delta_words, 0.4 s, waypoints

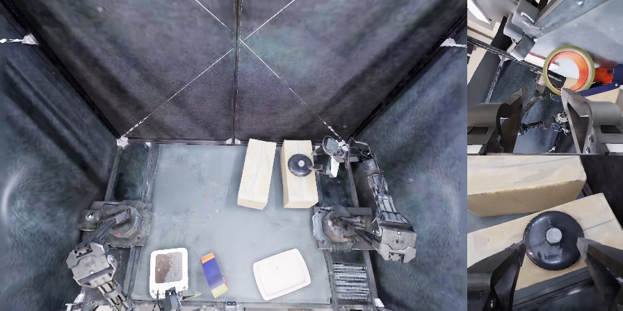R 353 927 418, -71 67 21, 29 0 96, 59. L -105 1050 -110, 90 32 30, -40 35 85, 42. Camera 1143, 2 90 43, 100 -2 0

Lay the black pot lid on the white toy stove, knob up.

R left 2 up 2 near 1 tipleft 1 L right 10 down 8 away 2 tipnear 1 tipright 1 close 1
